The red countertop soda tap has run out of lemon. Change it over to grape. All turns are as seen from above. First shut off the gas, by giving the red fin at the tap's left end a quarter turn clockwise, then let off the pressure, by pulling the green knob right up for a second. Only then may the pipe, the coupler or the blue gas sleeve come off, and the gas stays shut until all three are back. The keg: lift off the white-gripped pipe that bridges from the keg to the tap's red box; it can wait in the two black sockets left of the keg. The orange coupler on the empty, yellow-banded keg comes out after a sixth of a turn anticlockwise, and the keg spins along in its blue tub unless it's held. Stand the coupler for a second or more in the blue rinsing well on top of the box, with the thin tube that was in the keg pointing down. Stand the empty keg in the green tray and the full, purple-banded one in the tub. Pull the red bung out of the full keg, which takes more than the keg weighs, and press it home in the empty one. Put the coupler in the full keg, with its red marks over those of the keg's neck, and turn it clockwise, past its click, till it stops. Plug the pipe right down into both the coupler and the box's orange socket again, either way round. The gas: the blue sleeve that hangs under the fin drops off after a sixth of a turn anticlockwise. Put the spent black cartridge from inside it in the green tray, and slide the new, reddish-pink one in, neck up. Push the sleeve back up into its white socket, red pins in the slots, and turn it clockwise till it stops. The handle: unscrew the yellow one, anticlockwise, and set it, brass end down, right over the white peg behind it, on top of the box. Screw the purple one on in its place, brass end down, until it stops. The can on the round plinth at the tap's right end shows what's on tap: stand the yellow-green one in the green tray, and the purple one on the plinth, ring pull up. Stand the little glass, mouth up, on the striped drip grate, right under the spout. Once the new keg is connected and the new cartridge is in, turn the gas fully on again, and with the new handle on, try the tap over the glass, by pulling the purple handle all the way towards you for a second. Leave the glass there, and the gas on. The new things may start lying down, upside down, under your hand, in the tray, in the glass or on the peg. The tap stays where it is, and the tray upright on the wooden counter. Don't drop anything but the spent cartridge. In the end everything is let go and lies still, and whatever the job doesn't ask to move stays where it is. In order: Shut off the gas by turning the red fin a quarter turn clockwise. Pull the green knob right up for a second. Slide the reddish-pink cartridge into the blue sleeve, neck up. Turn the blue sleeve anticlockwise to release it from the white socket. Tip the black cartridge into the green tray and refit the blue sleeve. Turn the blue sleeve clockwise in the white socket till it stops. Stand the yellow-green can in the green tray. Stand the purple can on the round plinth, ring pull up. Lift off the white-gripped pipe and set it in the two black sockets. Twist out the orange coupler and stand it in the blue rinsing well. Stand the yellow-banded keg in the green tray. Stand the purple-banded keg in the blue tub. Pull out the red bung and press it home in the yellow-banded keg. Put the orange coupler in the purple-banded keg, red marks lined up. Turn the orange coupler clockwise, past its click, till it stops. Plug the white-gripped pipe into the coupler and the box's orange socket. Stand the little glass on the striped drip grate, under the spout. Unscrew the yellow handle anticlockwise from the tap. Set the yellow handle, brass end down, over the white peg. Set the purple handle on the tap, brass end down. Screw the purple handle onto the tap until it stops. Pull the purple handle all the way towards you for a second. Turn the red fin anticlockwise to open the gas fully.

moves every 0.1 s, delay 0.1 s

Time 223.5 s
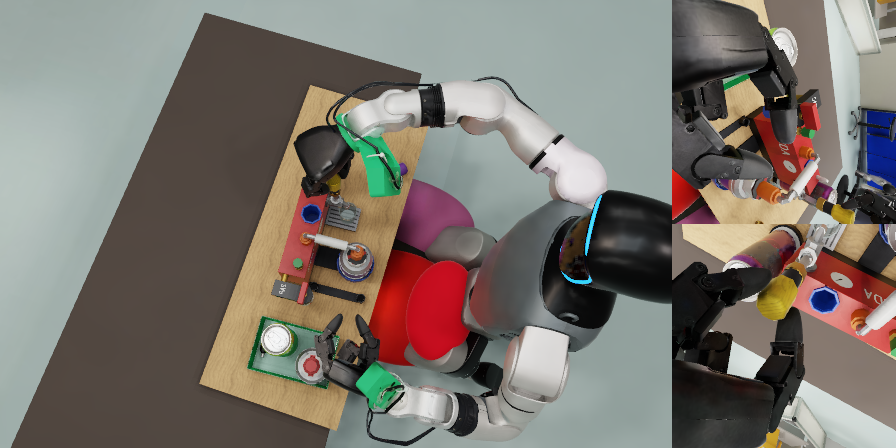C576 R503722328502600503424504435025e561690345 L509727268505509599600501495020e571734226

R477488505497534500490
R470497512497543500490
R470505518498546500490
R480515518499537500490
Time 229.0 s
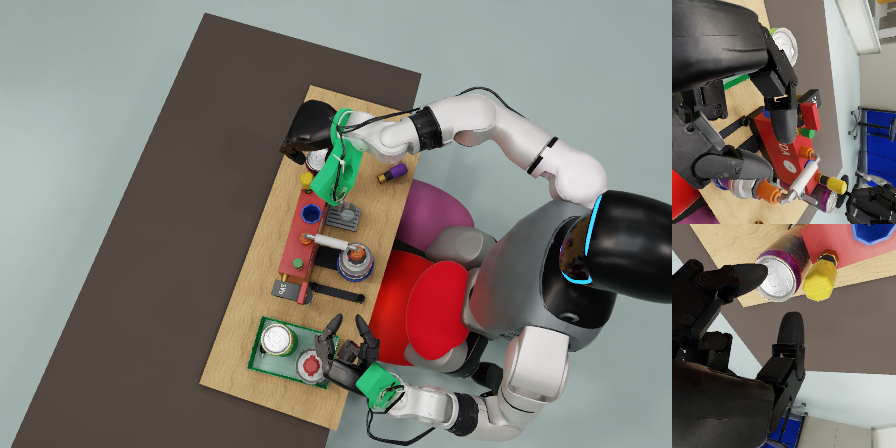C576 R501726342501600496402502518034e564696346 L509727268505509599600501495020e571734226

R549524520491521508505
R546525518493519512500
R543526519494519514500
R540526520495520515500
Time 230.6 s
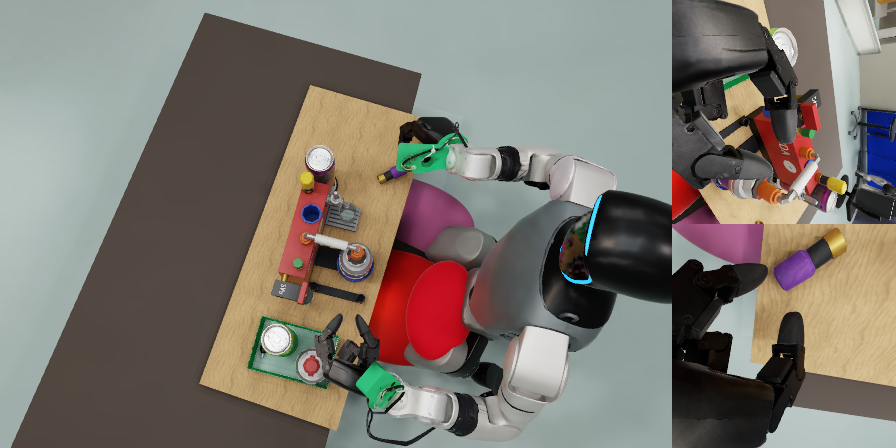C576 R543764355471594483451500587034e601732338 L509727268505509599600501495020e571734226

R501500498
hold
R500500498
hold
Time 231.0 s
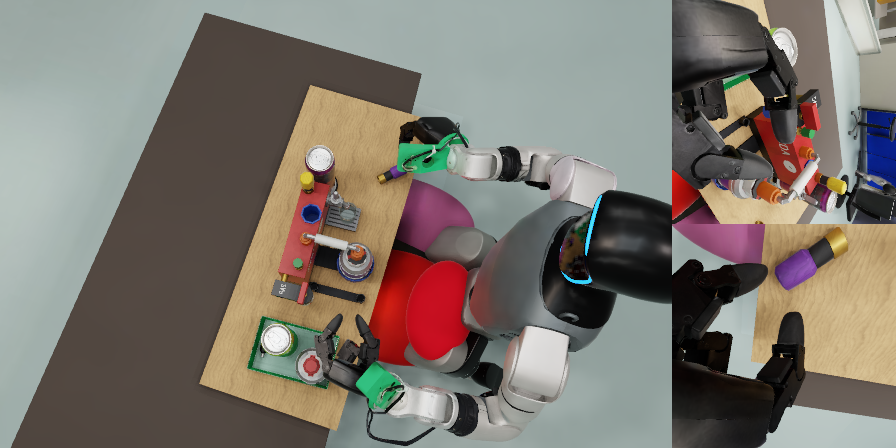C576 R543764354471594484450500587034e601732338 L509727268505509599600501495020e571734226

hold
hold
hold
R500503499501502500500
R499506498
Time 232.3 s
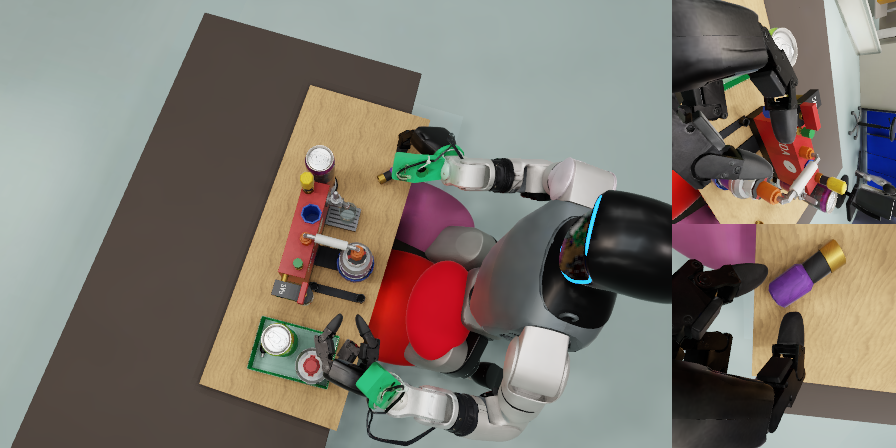C576 R542770352470594487456499590034e599735333 L509727268505509599600501495020e571734226

R497509498
R497509498
R497508498500501500500
R496509497
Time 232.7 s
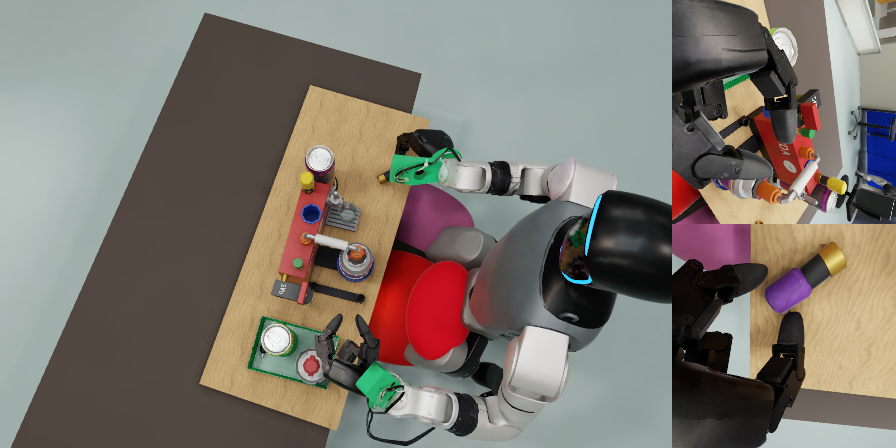C576 R541773352470595487456499590034e599736332 L509727268505509599600501495020e571734226

R497506498
R497502500
R498500500
hold
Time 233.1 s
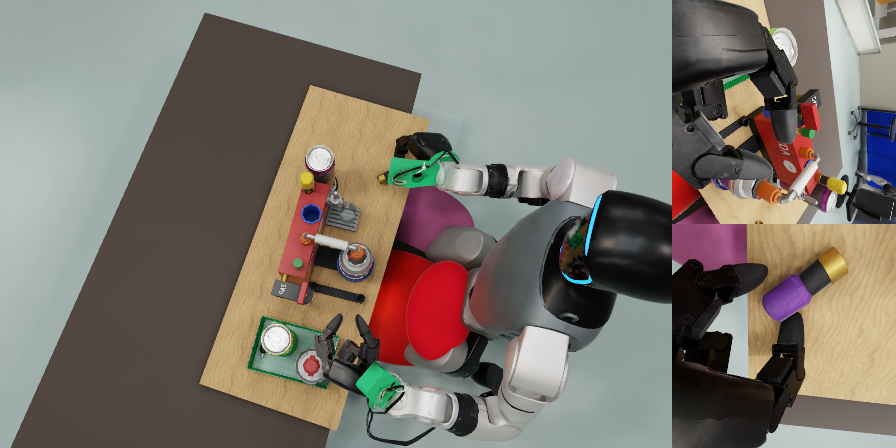C576 R541774351470595487457499590034e598736331 L509727268505509599600501495020e571734226

R498500499
R498500499
hold
hold
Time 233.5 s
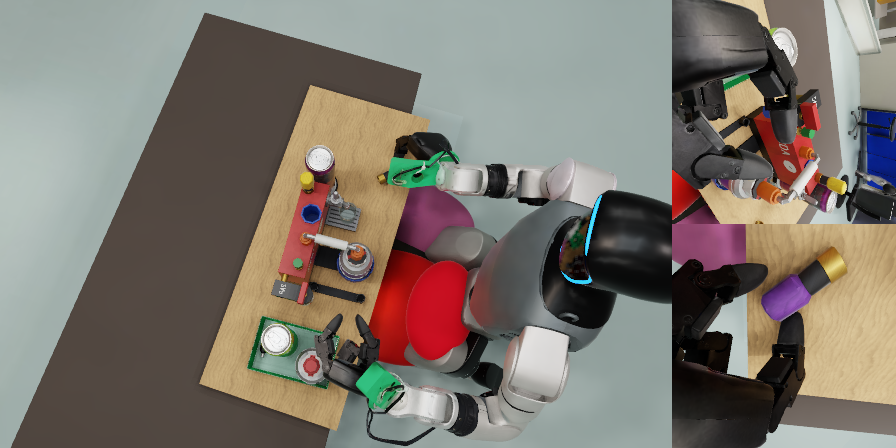C576 R540774351470595487457499590034e598736331 L509727268505509599600501495020e571734226

hold
hold
R499499499499501500463
R498498499499502500463
R499498499499502500477
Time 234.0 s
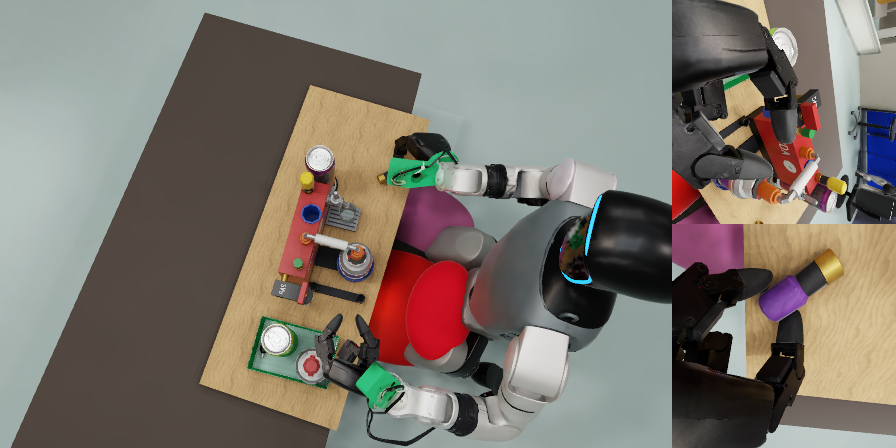C576 R540774351470594487457499591023e597736331 L509727268505509599600501495020e571734226

R500499500500501500481
R500499501500500500481
R500499500500500501481
R498486499505494500490
R495473498510489500490
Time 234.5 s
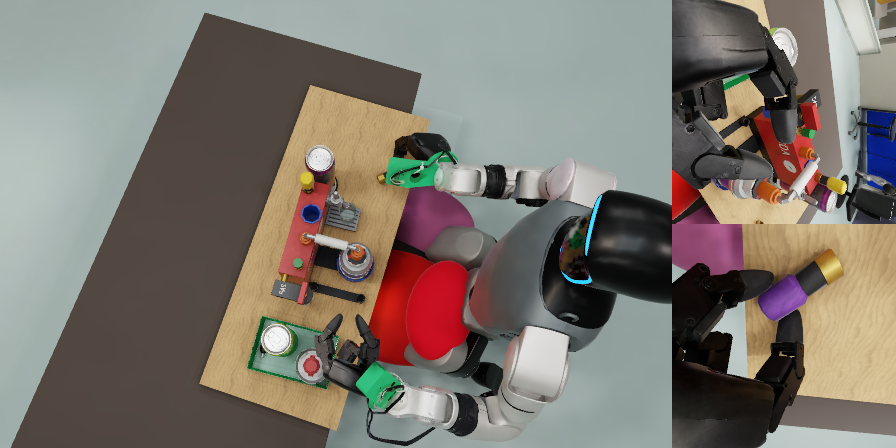C576 R539771351470595489455496589023e597735333 L509727268505509599600501495020e571734226

R489461492522477500490
R484457485530469501490
R481454479536464501490
R481453476538464502490
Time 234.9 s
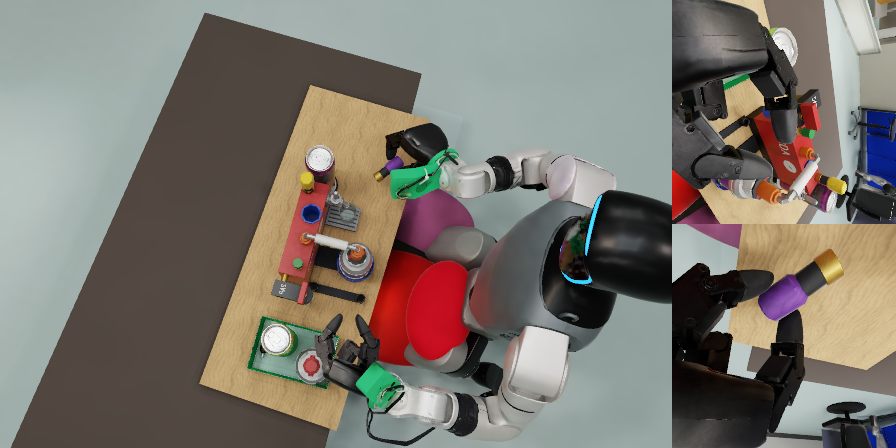C576 R534757349469595510431470566023e595730341 L509727268505509599600501495020e571734226

R482451477539465502490
R483452478539466502490
R481453479539466502490
R480452480540466503490
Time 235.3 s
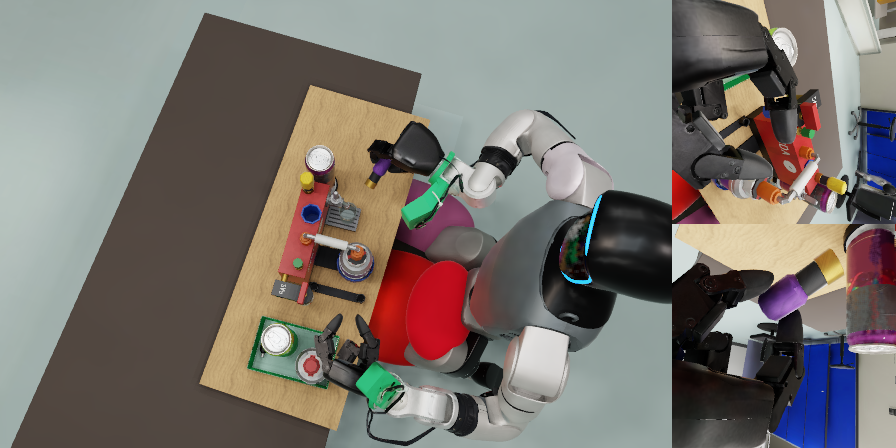C576 R525738342454581537415448508023e586715352 L509727268505509599600501495020e571734226

R479456482540466501490
R479462483539467500490
R477471483539466499490e502458508
R474476483539465498490e506466505
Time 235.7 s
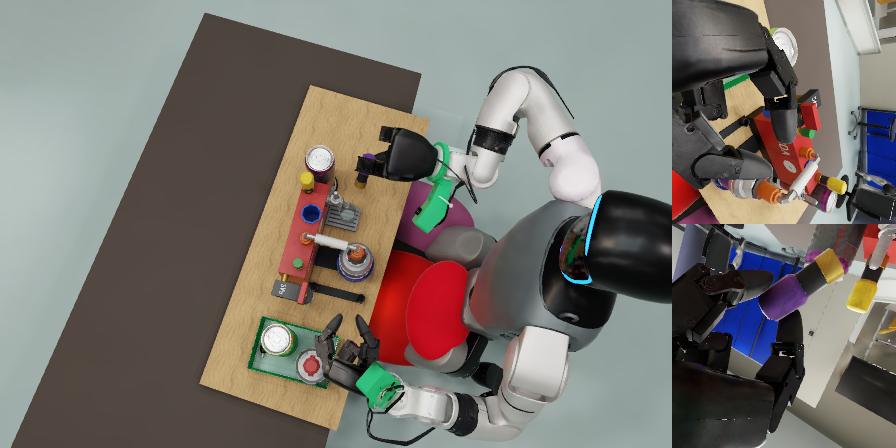C576 R517721335433558546427456448023e579697357 L509727268505509599600501495020e571734226

R470485482540464499490
R467490479539463500490
R474507484530472499490
R480517491521481499490
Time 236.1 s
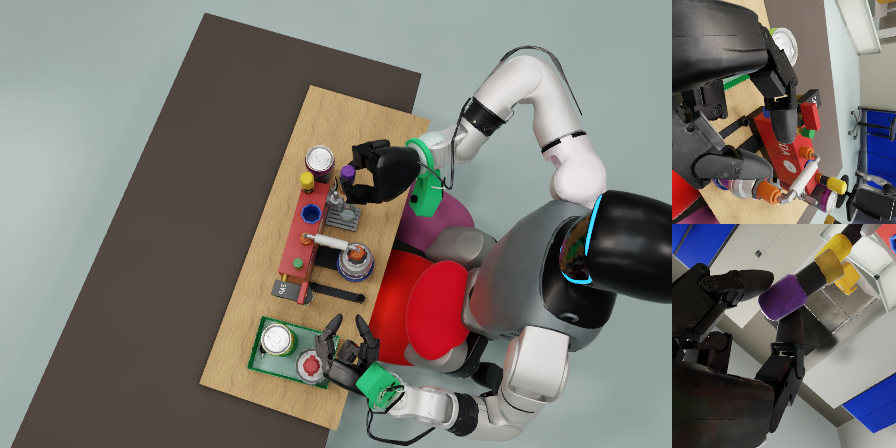C576 R507719327415541533460490409023e577689356 L509727268505509599600501495020e571734226

R487512498511491500490
R491500504505498502490
R494493506501502503490
R494491505500502503490
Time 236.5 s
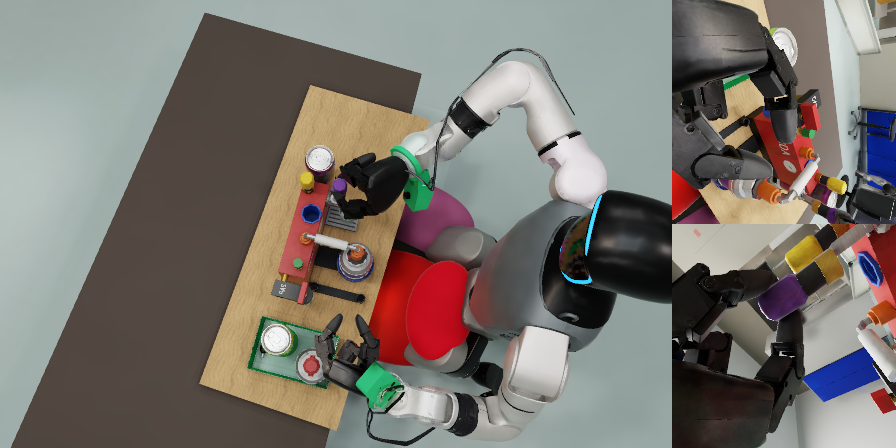C576 R505724325413540528469500405023e574689355 L509727268505509599600501495020e571734226

R494491505500502503490
R494491505500502503490
R495492504499502503490
R497493502
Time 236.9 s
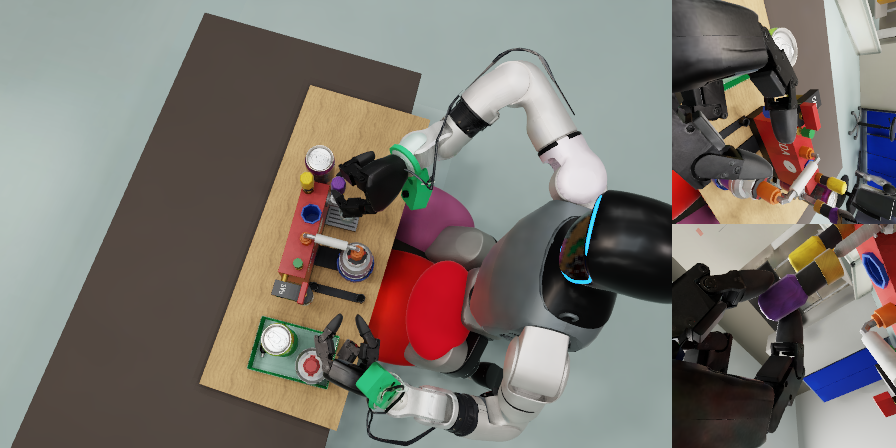C576 R505723326412538529468500405023e574689355 L509727268505509599600501495020e571734226

R498496501
R499498501
hold
hold
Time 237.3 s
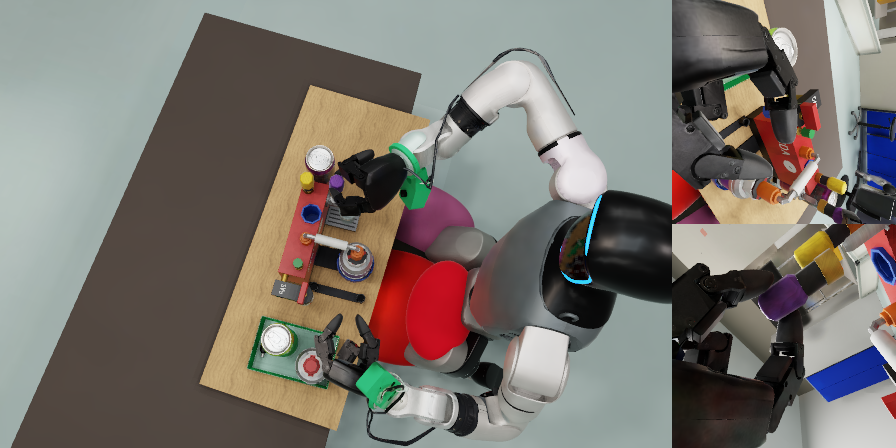C576 R504722327412538530467499405023e574689355 L509727268505509599600501495021e571734226

hold
R501503501501500498490
R501506502503500497490
R502506502503500497490
R502509501502500497490
R502510499
R501510499
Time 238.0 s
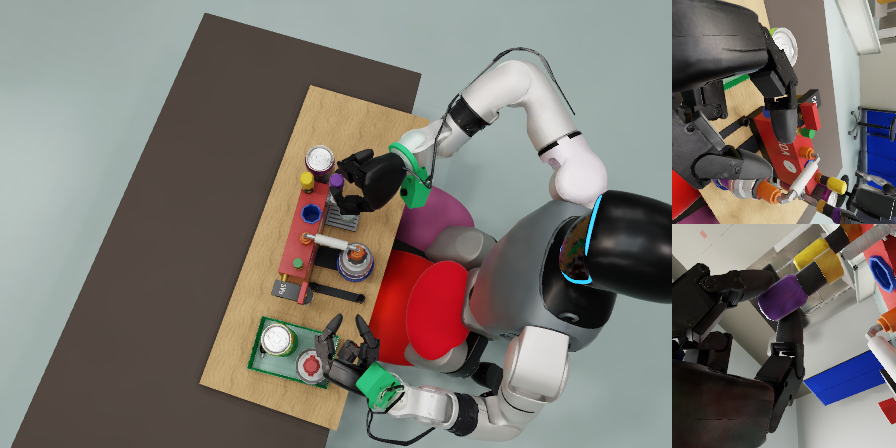C576 R504723327413539531467501406023e574689355 L509727268505509599600501495021e571734226

R501511500
R501511499
R502510499
R502511499
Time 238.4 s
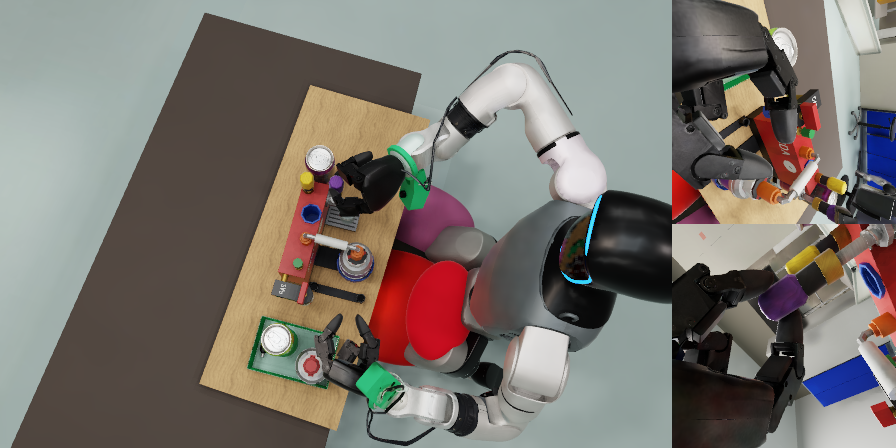C576 R504725327413539532466501406023e573690354 L509727268505509599600501495021e571734226

R502513499
R502513498
R502512499
R502512499
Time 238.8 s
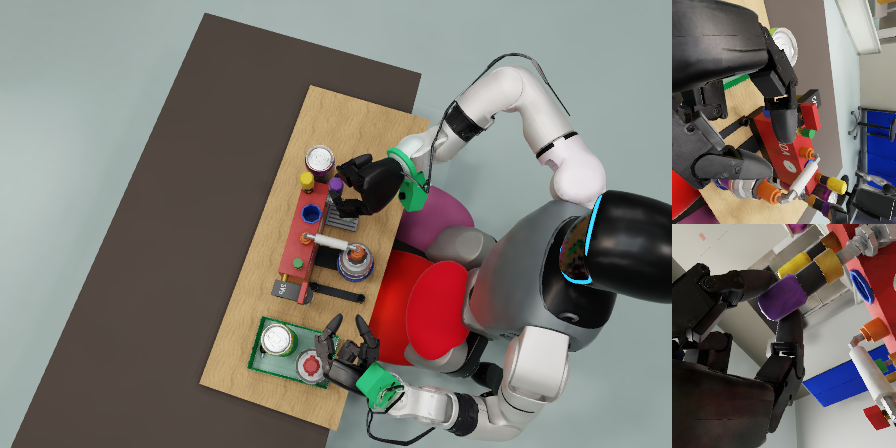C576 R504729327414539532466501406023e572692354 L509727268505509599600501495021e571734226

R502511499
R502508499
R502506499
R503505499
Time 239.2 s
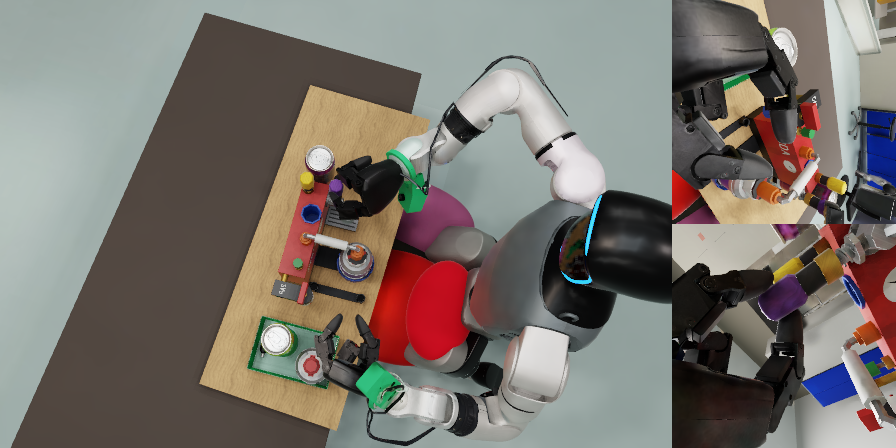C576 R504730327413539531466502406023e572693354 L509727268505509599600501495021e571734226

R503504499
R503504498
R502504499
R502504499
R502504500
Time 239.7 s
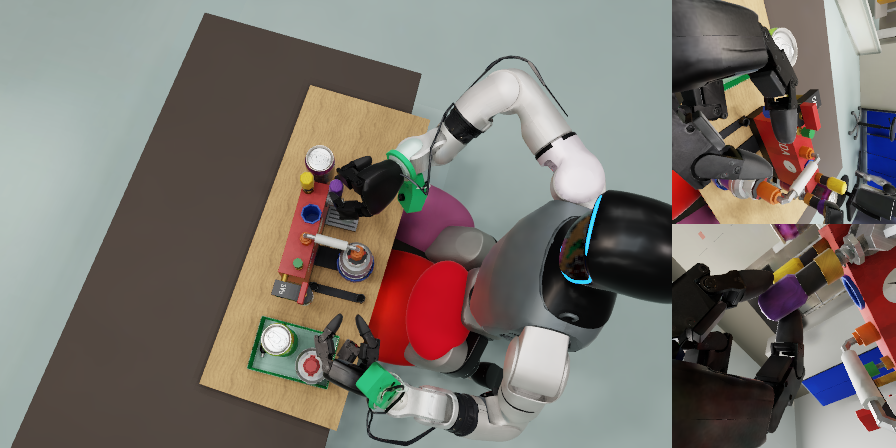C576 R504730327413538531467502406023e572693354 L509727268505509599600501495021e571734226

R502504500500499499527
R502503499500499499527
R501503500500499499520
R499498500500500501513
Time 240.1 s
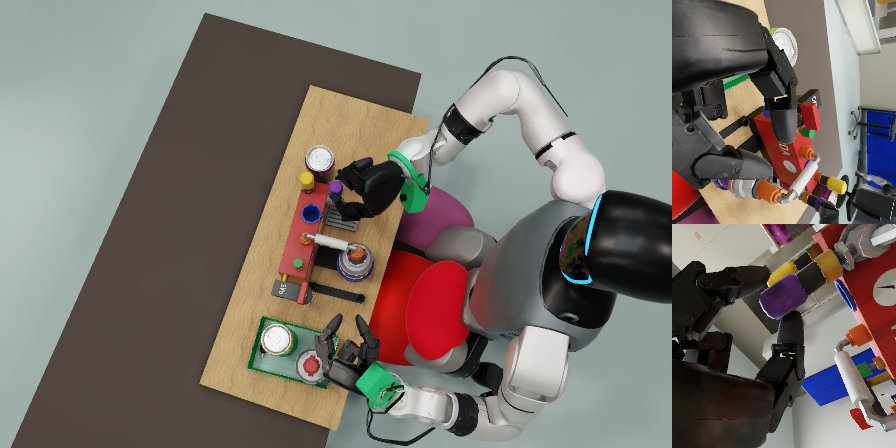C576 R505732327414540531467503405034e572693354 L509727268505509599600501495021e571734226

R499497500500500501510
R499498500500500501508
R499498500500500501506
R498498500500500501506
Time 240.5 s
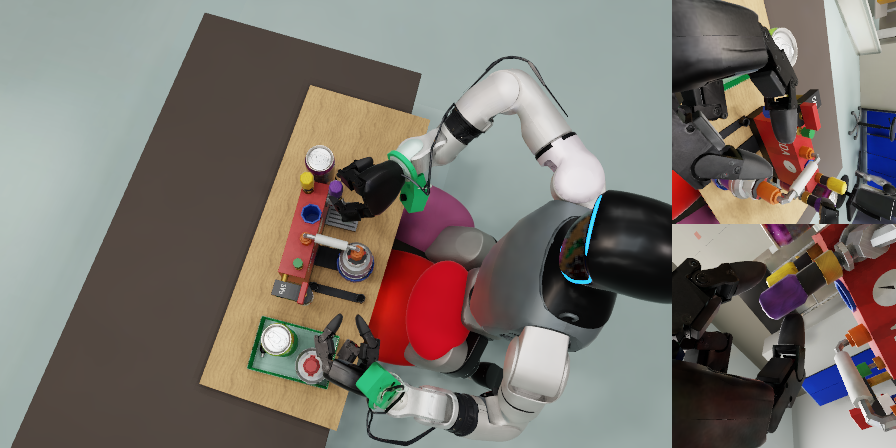C576 R505732327414540531468503405038e572693354 L509727268505509599600501495021e571734226

R499498499500500501505
R499498499500500500505
R499499500500500500505
R500500500500500500505
R500500500500500500505
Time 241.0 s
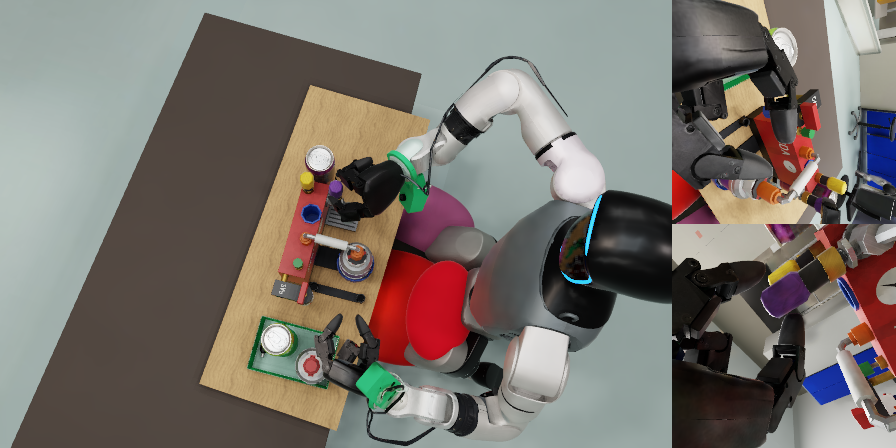C576 R505731327413539531468502405039e573692354 L509727268505509599600501495021e571734226

R500500500500500500505
R507489498499500500505
R513478495499501500505
R513476493492505487505
R509481491484509474505
R501490495475513461505
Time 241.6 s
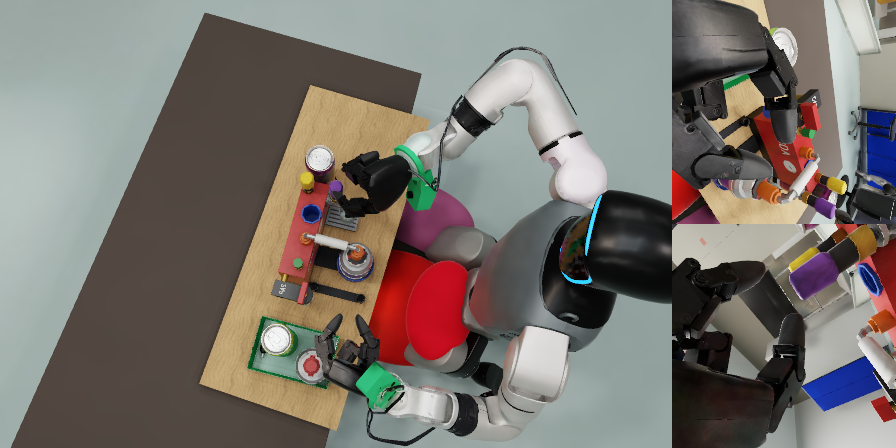C576 R507722326424556533459499409039e574686354 L509727268505509599600501495021e571734226

R495497498470514455505
R490501502468516454505
R489500505467518455500
R493501505471517462500
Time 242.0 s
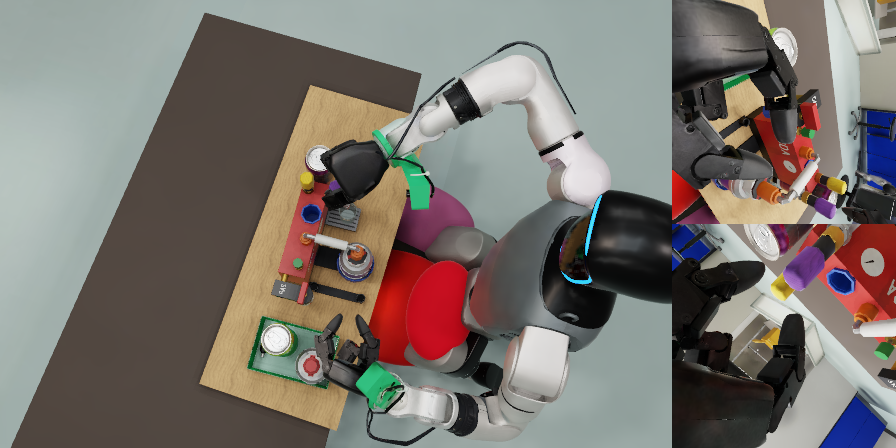C576 R504724327473595517440497420039e568682350 L509727268505509599600501495021e571734226

R496499505476516469500
R498506504484511480500
R499512503489508488500e491517494
R499517503495505495500
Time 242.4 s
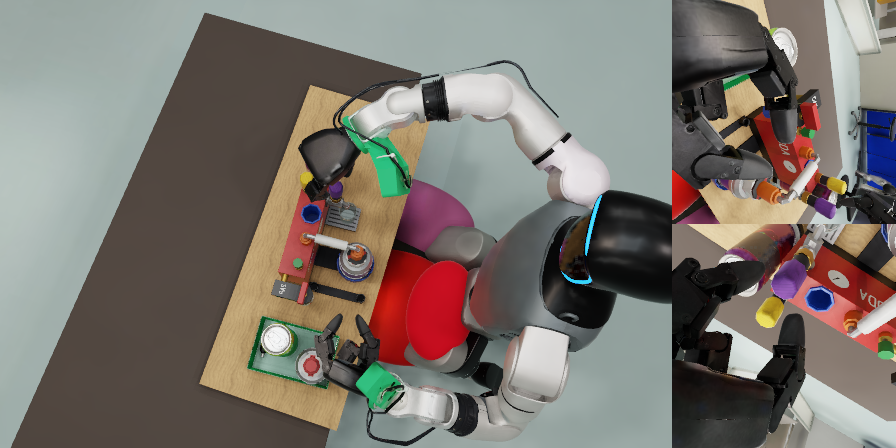C576 R504727327498600502431500428039e563685346 L509727268505509599600501495021e571734226

R498519502497503499500
R498512502
R498504503
R499499502
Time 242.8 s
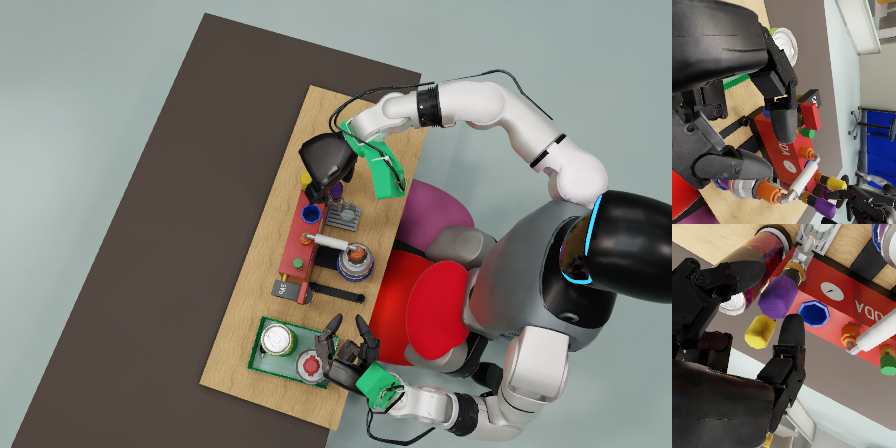C576 R504732327499600499429499429039e562689346 L509727268505509599600501495021e571734226

R499499502
hold
R499499502
hold
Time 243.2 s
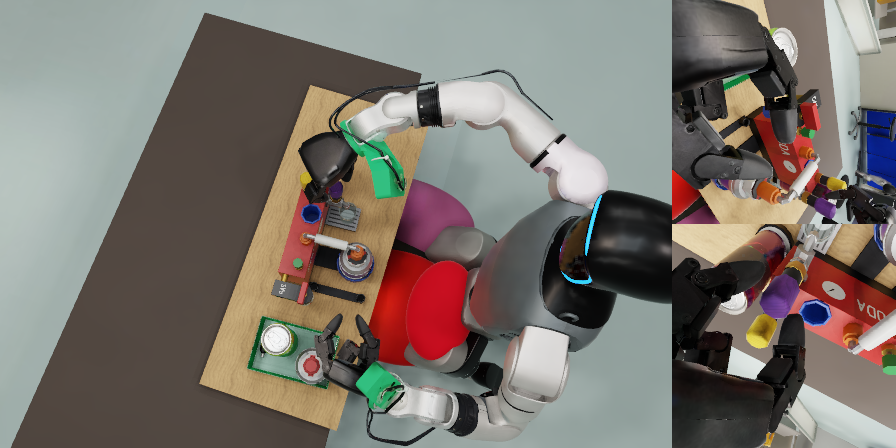C576 R504732328499600500429499430039e562689346 L509727268505509599600501495021e571734226

hold
hold
hold
R500500499500499499460
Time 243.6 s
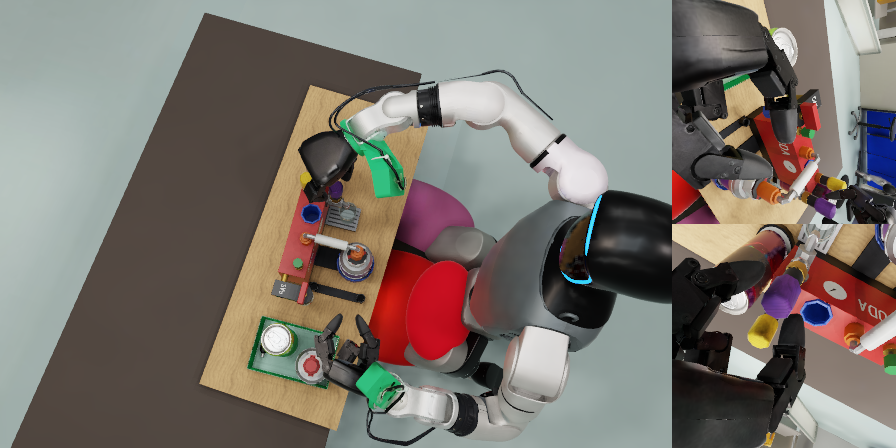C576 R504732328499600499429499430039e562689346 L509727268505509599600501495021e571734226

R501500499500499499460
R501500500501499499472
R501500499501499500481
R500500500500499500481
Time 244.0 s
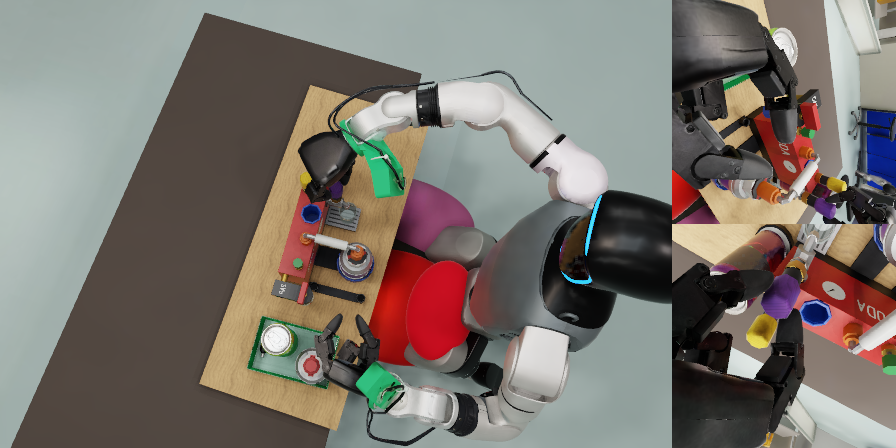C576 R504732327499600499429499429023e562689346 L509727268505509599600501495021e571734226

R500500500500500500481
R500500500500508500490
R501501500500516500490
R501501499500527499490
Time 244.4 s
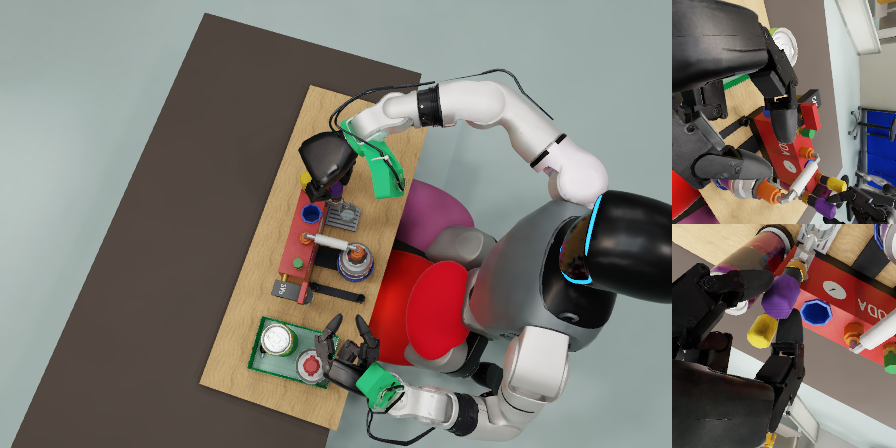C576 R504731327499600500424499435023e563688347 L509727268505509599600501495021e571734226

R501502500500534499490
R501502500500541500490
R501502501500545500490
R501500501500545500490
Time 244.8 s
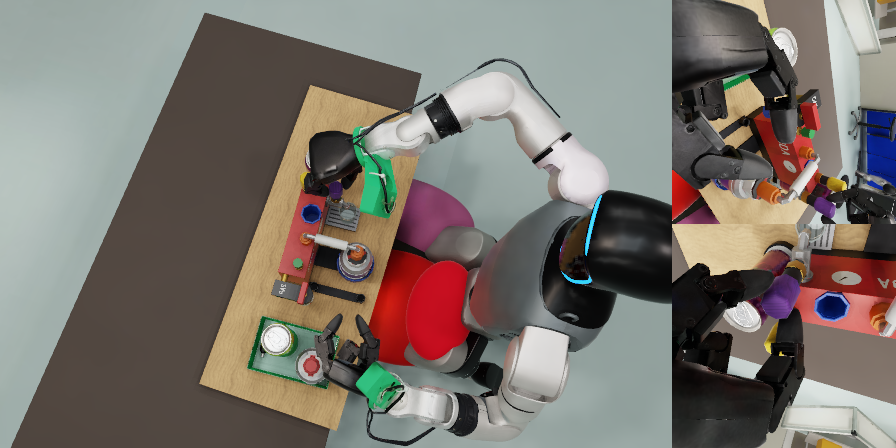C576 R504732327499600500403500476023e564687347 L509727268505509599600501495021e571734226

R501500501500542500490
R501500501501534501490
R501500501500528501490
R501499501500516500490
